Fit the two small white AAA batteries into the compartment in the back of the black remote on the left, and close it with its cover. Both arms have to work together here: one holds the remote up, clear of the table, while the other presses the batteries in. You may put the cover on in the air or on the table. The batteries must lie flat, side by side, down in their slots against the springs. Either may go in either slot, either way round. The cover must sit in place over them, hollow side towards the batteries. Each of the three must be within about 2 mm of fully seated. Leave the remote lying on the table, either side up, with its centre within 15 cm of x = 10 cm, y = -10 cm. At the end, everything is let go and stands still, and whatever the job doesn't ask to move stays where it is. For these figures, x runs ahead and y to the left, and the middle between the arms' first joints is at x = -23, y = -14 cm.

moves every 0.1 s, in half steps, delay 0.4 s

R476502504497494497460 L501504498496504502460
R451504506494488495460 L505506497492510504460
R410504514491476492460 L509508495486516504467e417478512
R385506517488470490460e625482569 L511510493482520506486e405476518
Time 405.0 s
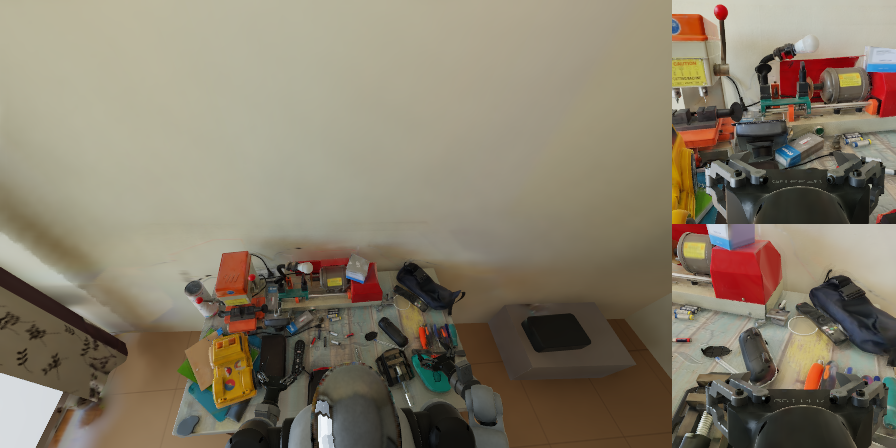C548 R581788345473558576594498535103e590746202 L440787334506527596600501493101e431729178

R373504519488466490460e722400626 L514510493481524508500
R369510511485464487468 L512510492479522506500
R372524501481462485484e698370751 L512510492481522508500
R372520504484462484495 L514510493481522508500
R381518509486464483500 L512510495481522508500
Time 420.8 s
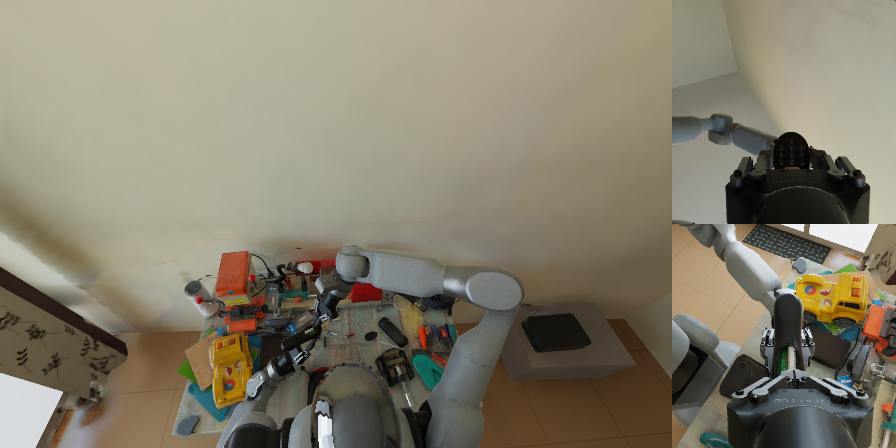C548 R474731338458587473446500584003e585639325 L475734338564435541447501585045e405765222

R499506494
R501504496
R499504494
R499504494
R499504494
R499498494
R499492494
R508476499
R515464507
R555476540500508500516
R592496565503514500516
R595544570500526500512
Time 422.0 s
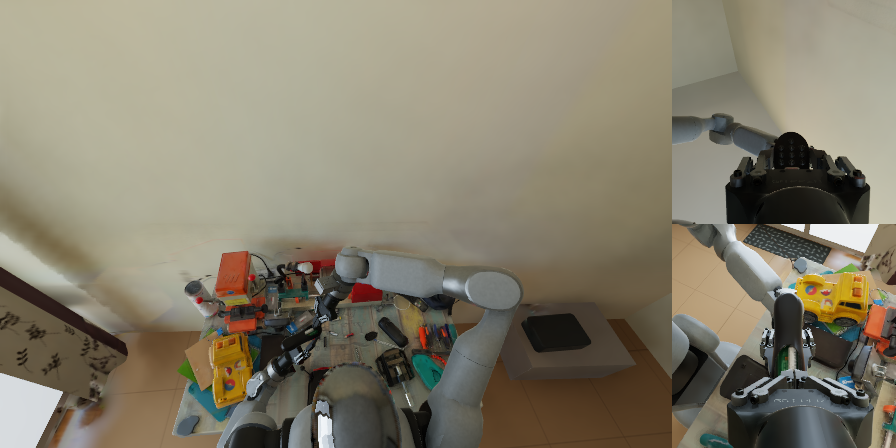C548 R475731337458587472446501584003e587640324 L476734338564435540447501585045e405765222

R575578557499532502500e577558501
R550614536497536500500e560568518
R527628524497538500500
R515636513496538499500
R514636514494538501500
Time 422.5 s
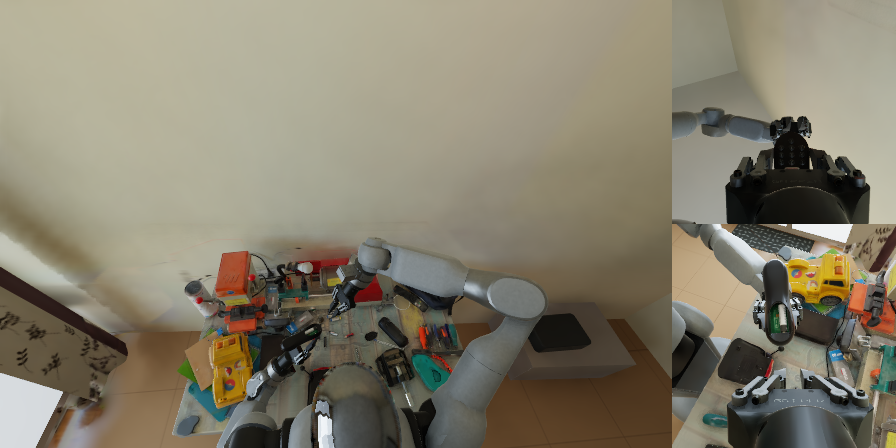C548 R492735351454587481460499592018e598645322 L476734338564435541447501585045e405765222

R510638513494538501500
R505640512496540499500
R502640510496540499500
R501638508496540499500
R493638505494532501500
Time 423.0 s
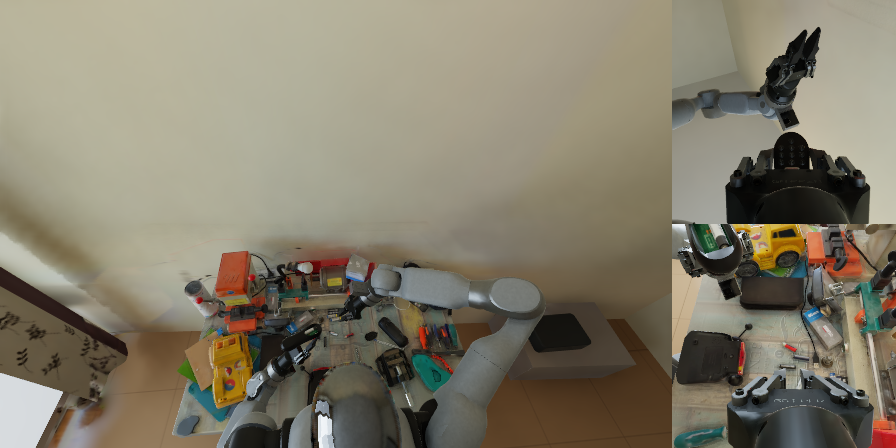C548 R496767360449586499495498600018e605661328 L476734338564435541447501585045e405765222

R487640503496526502500
R488616505497516500500
R488592498
R489556507
R495540506
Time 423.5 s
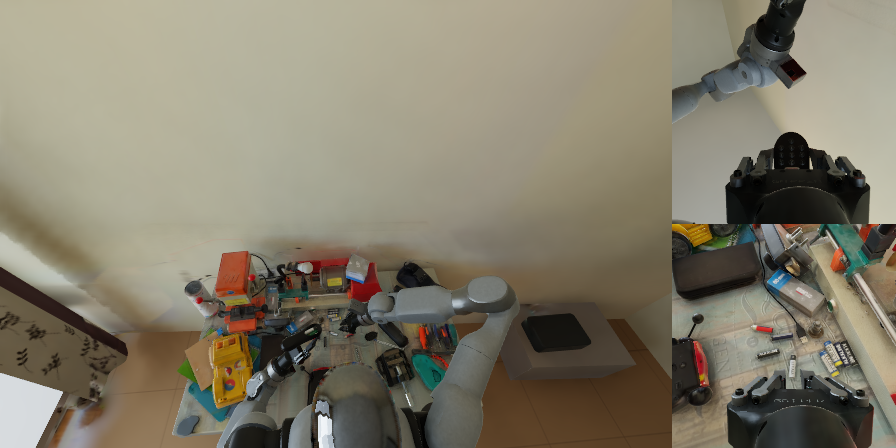C548 R495800364451586515527499596018e602679339 L476734338564435541447501585045e405765222

R496518505
R499508502
hold
hold
R496510505
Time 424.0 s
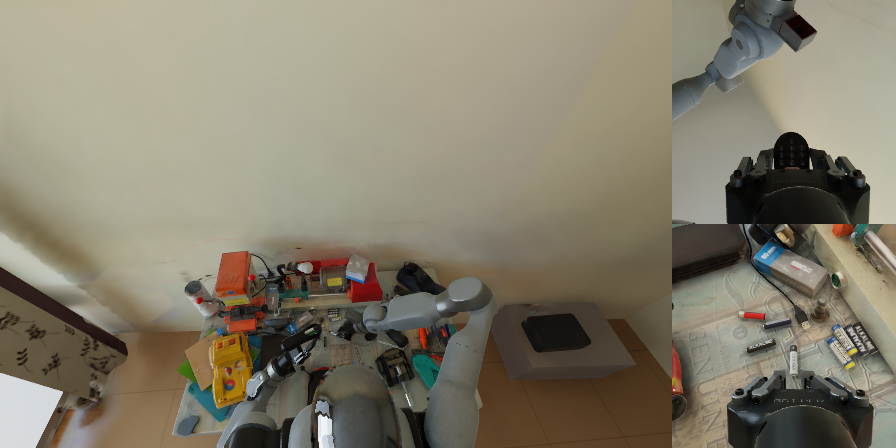C548 R493814364451586514529501596018e597690344 L476734338564435541447501585045e405765222

R495516506501500498500
R495518503
R496518502
R499514502
R499510502
R499504502500500500482
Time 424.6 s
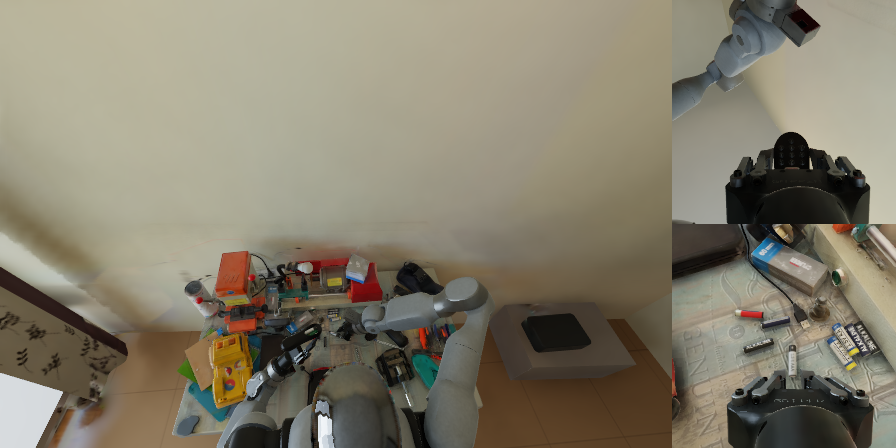C548 R492817365452586515529500596018e595692345 L476734338564435541447501585045e405765222

R500502500500500500482
R500502500500500500489
R500502500500500500492
R500500500500500500492
R500500500500500500492
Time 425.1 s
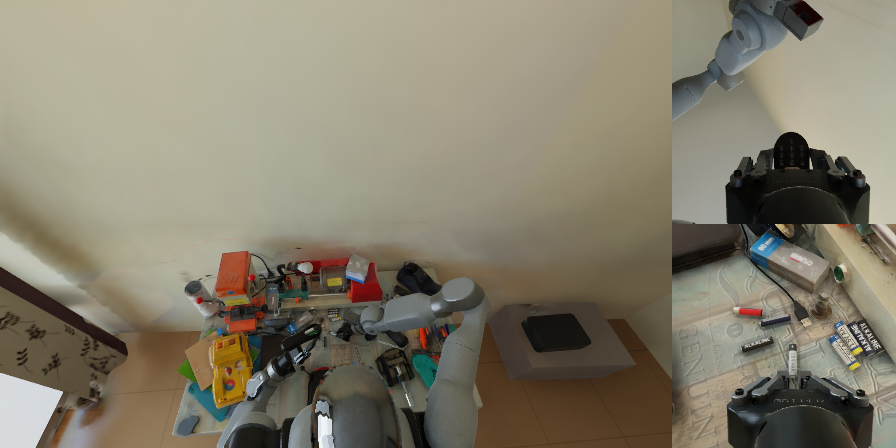C548 R491819365452586515529500596009e594693346 L476734338564435541447501585045e405765222

R500474500
R500448500
R499404494501486498492
R500378487503474497492
R502362488504466495492
R507364482502460494492
R506364484502460494492
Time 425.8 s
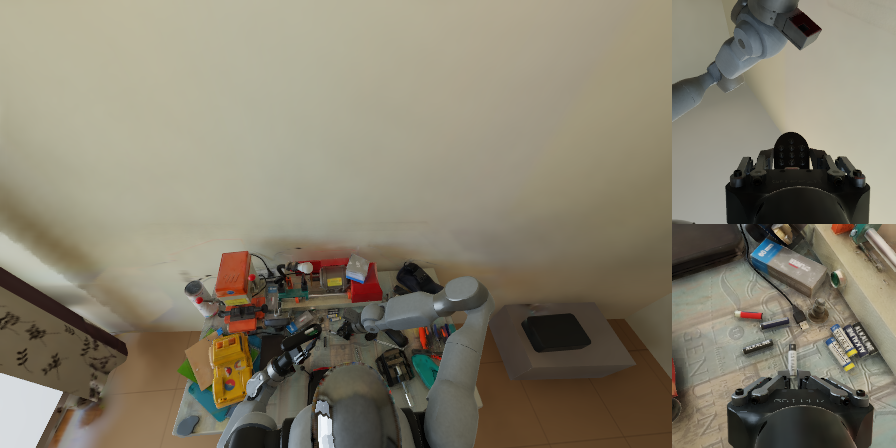C548 R492811364453587512526501597009e596686343 L476734338564435541447501585045e405765222

R507366485505462494492
R504366483505462494492
R502368478504462493492
R500368482505464494492
R500366482504466495492
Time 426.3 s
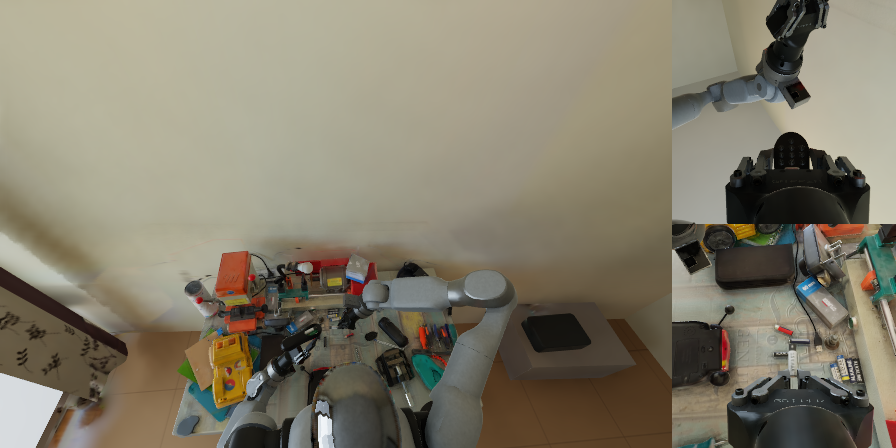C548 R495778359456590497492500600009e598663335 L476734338564435541447501585045e405765222

R497368479504466495492
R497368479505466497492
R474382468505472497492
R455394460504478495492
R442434454501486498492
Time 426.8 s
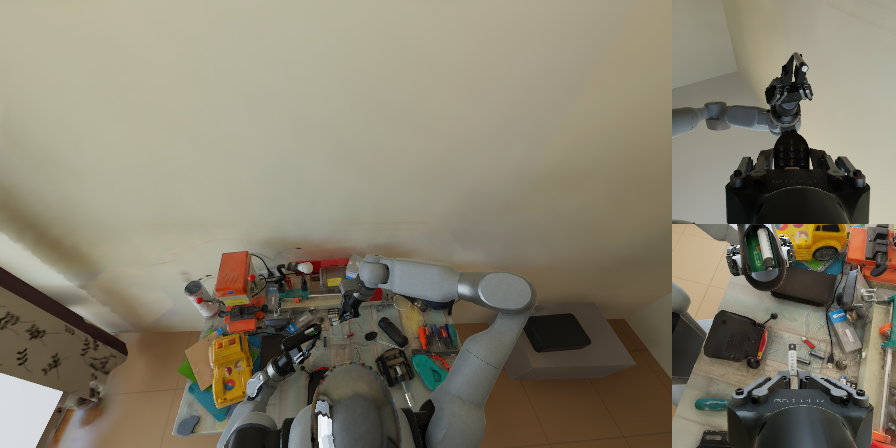C548 R496747351465592484460501592009e595645325 L476734338564435541447501585045e405765222

R437464463e462480499
R456488472
R468492479
R486494491
R494494495e492490494
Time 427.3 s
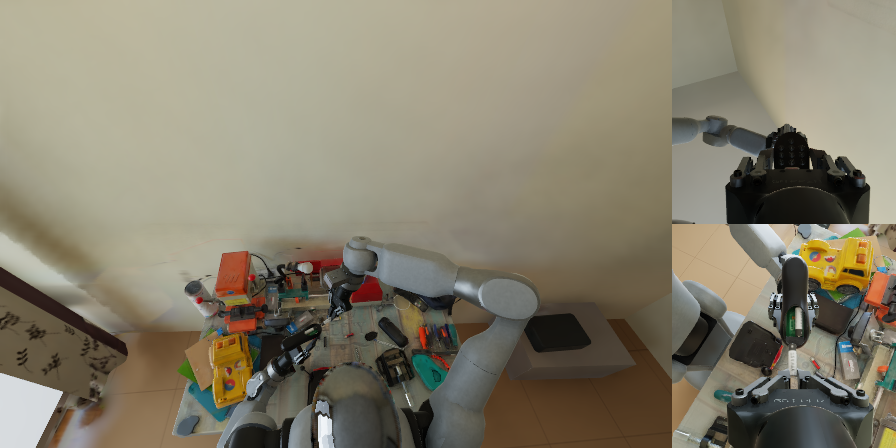C548 R486726342470593480446501584009e587636319 L476734338564435541447501585045e405765222

R498496499e496492492
hold
hold
hold
hold
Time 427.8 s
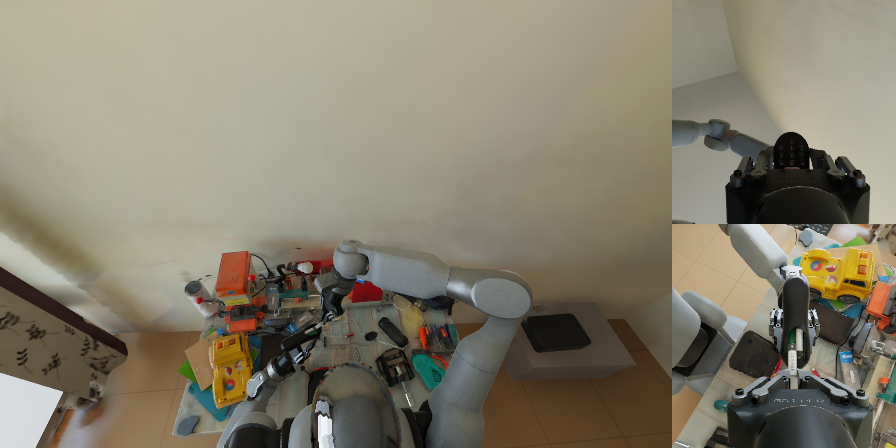C548 R482725339470593480446500584009e584634320 L476734338564435541447501585045e405765222

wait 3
R494508495
R488518493
R486526486
R487530484500498497492e477494502
R489524485e478490498
R493518489
R495508493
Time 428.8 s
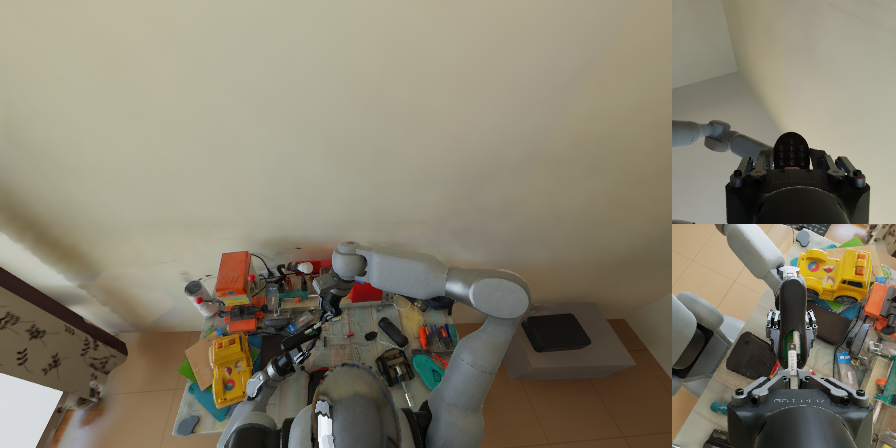C548 R480728339469593481446500584009e582634320 L476734338564435541447501585045e405765222

R495506493
R497504495500500500514
R498502496500500500505
R500502497e492490491
R501500496e492488488
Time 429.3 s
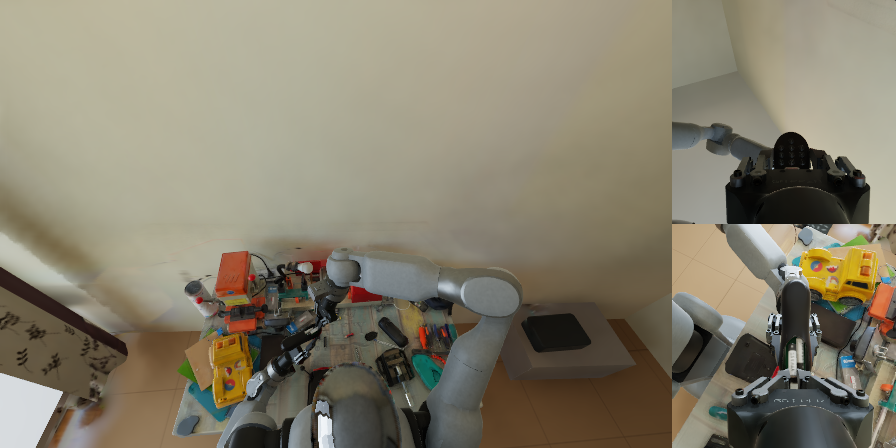C548 R478731337470594481445500584009e578632320 L475734338564435541447501585045e405765222

R504496498497500503500
R504490498492500509500
R512490502490500515500
R518494507490502515500
R519502508491502511492
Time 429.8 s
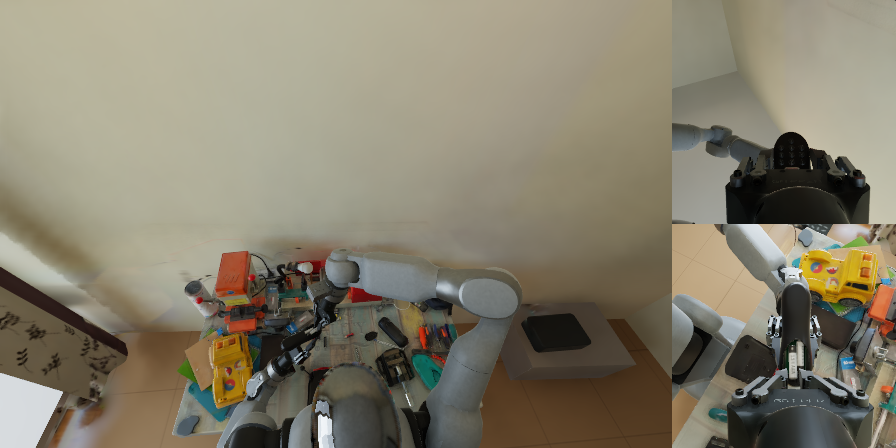C548 R477730337469593480445500584014e579632319 L475734338564435541447501585045e405765222

R513506506494500508492
R507506501496498505495
R504504498
R503504497
R503504497
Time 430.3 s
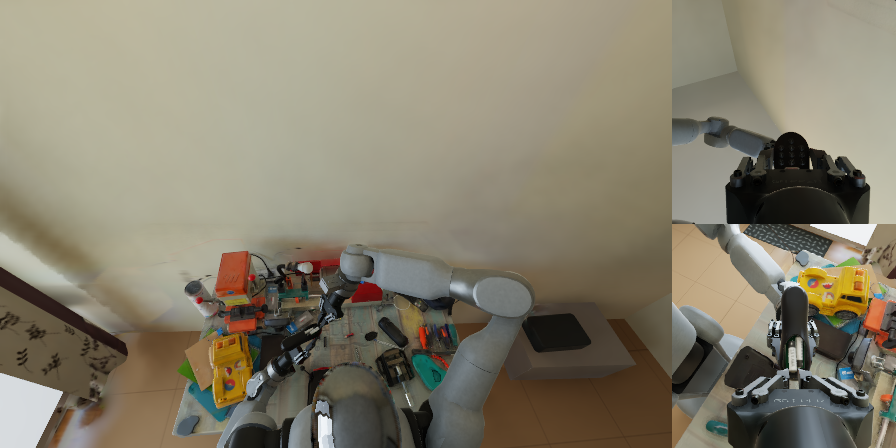C548 R480729338459588474446499584005e587636320 L475734338564435541447501585045e405765222

R503502497
hold
hold
hold
R499508502
R496516502
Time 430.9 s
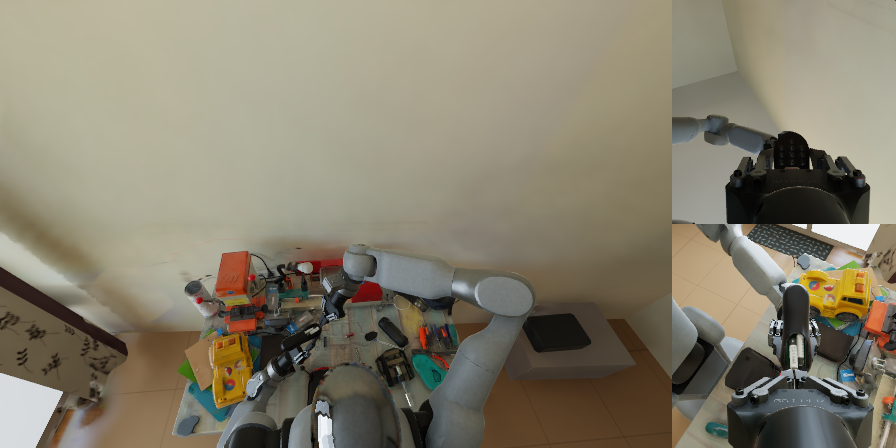C548 R480729338458587473445499584003e588637321 L475734338564435541447501585045e405765222

R493514499
R492508494
R488502490
R484500484
R490500487
R492500488
R492504491
R494508492
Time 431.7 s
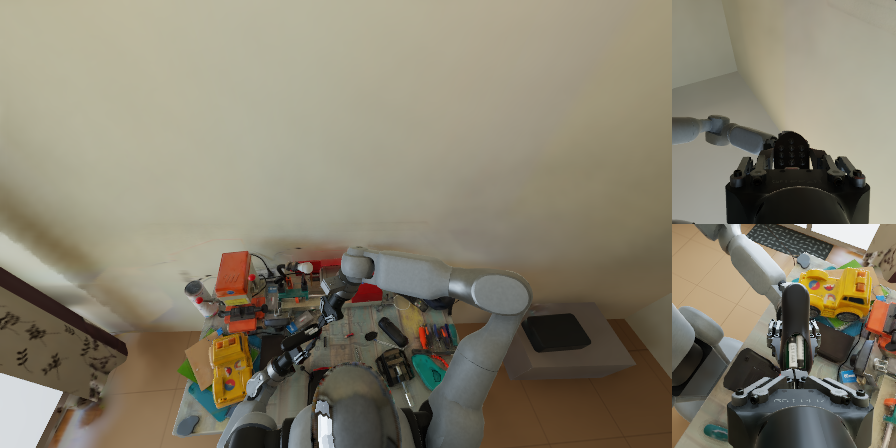C548 R479732337459587474446499584003e586637322 L475734338564435541447501585045e405765222

R500506497
R506504502
R510498503e513512506
R509490505e513510503
R499482502
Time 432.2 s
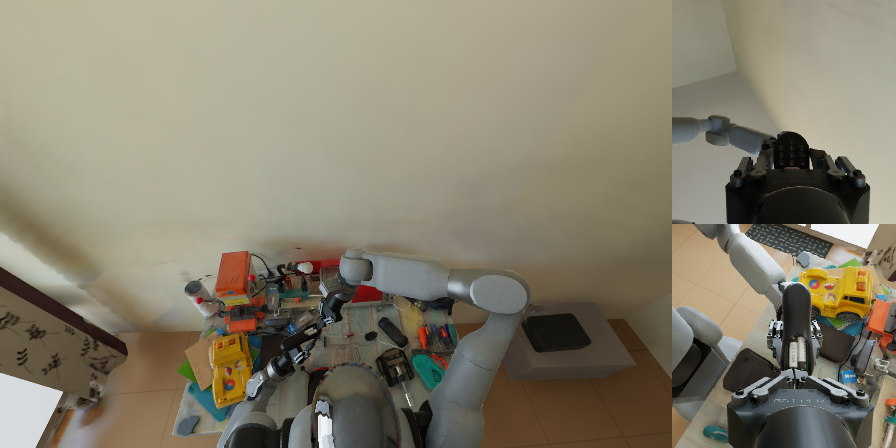C548 R478733337459587474446499584003e586638322 L475734338564435541447501585045e405765222

R493476499
R482482493
R475490490
R479504491
R487512494
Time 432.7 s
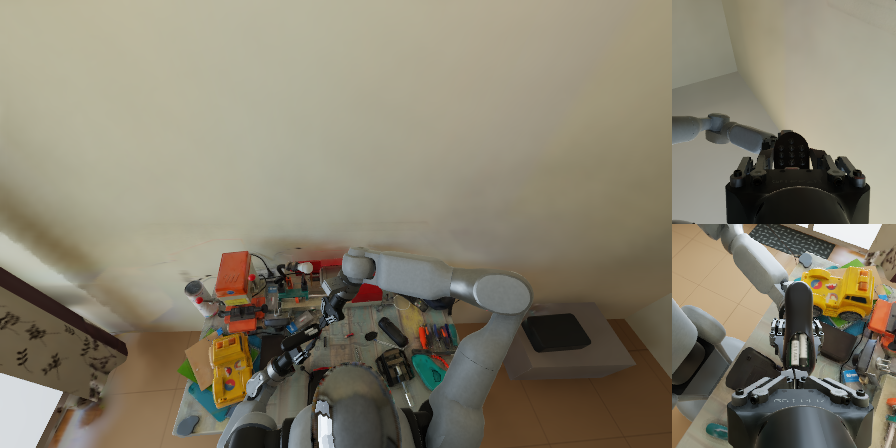C548 R480731337459587473445500584003e587639323 L475734338564435541447501585045e405765222

R492516494
R496516492
R498510496
R501506496
R501506496
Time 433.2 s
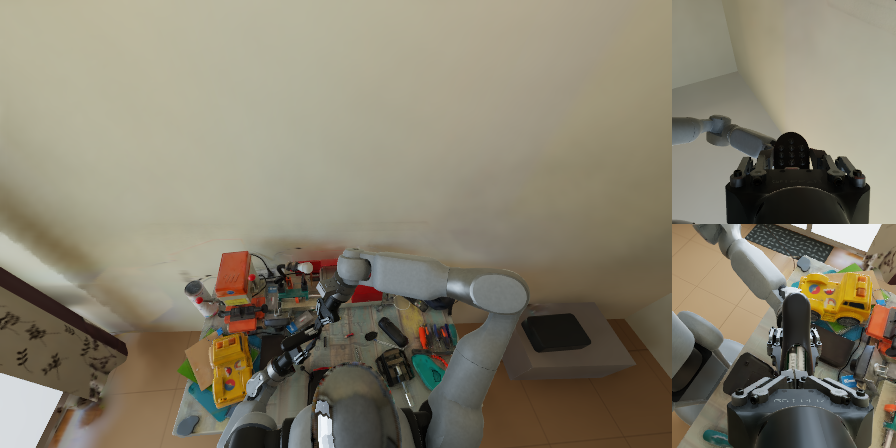C548 R476731335458587474445499584003e586638323 L476734338564435541447501585045e405765222

R501506496
R501504496
R501504496
R501506496
R501506496
R501498496
R499492494
R509476502
R516462508
R558476543503504497540
R598500570505504494540
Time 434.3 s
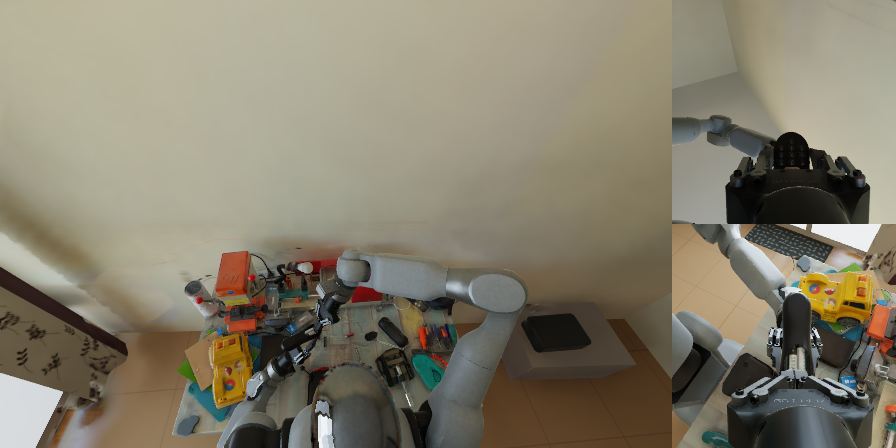C548 R476731335458587474445499584002e587638322 L476734338564435541447501585045e405765222

R605544574507508488535e558536501
R593574564509508486516e544542513
R575606538506506484506
R566622533508506481500
R562628525508506478500
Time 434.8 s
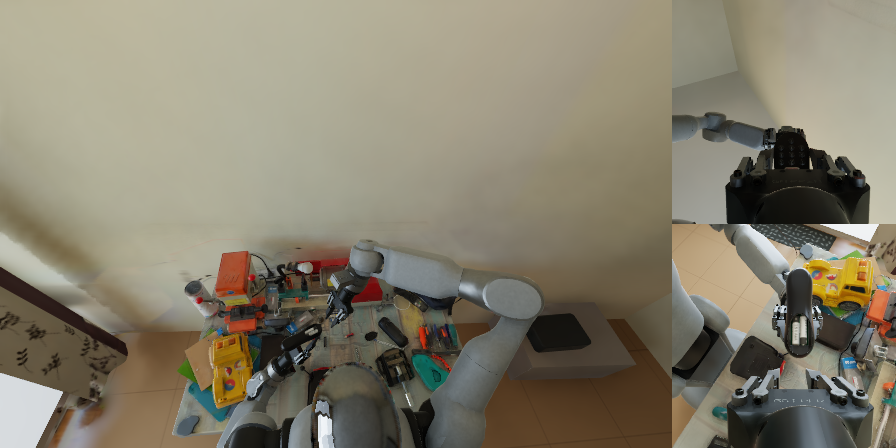C548 R493731346463590478447499585042e593640320 L476734338564435541447501585045e405765222

R562630522508506478500e498544540
R560632518508506478500e497550544
R555632515508506481500
R555632515509506479500
R556634510509506476500
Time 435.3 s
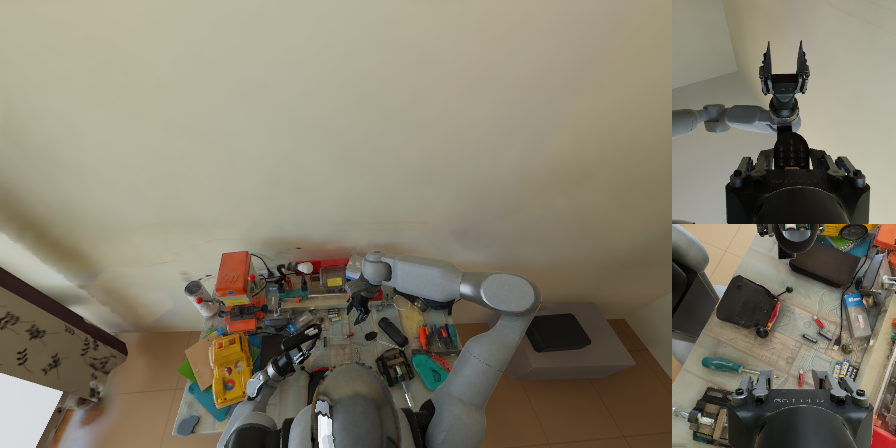C548 R510760356479597488451500587047e595648326 L476734338564435541447501585045e405765222

R553636508507504479500
R550636508506504484500
R542614512503504490500
R529590509
R515558510e475522518
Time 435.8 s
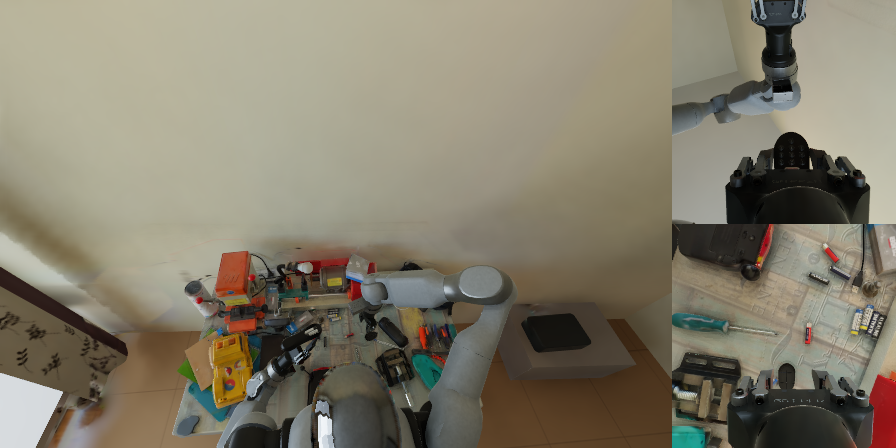C548 R523792360495600498456500590047e591659337 L476734338564435541447501585045e405765222

R512540507e471506513
R506516508
R503504505
hold
hold
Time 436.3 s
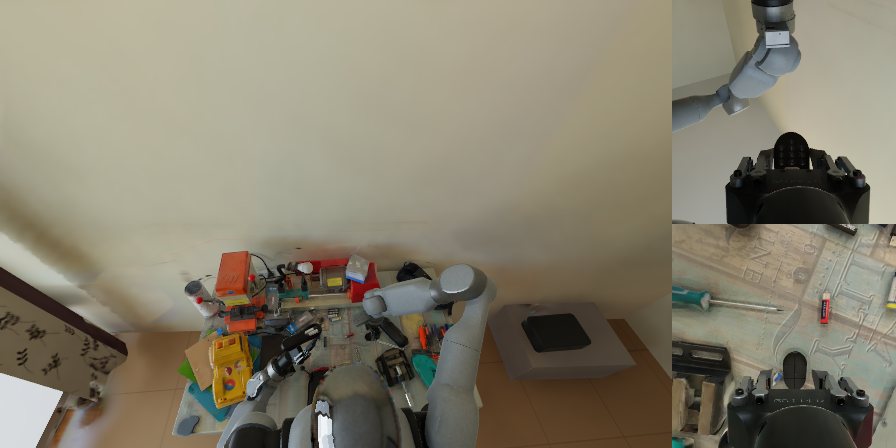C548 R530812362500600499457501590047e586669344 L476734338564435541447501585045e405765222

R495510503
R492520504
R493524502
R496522502e480506509
R497516503e479500506
R503512503
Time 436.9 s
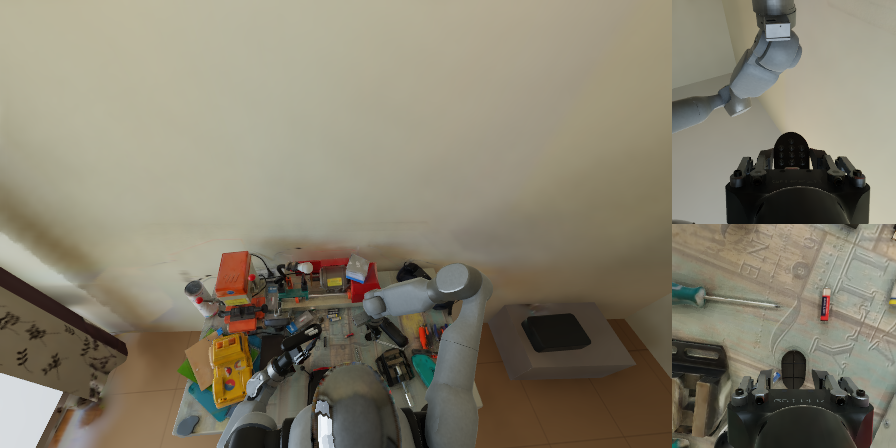C548 R530815363500600499457501590047e583670345 L476734338564435541447501585045e405765222

R502508504500500500460
R502506501500500500460
R500502503500500500463
R502502501500500500468e489494501
R502502501500500500468e489494501
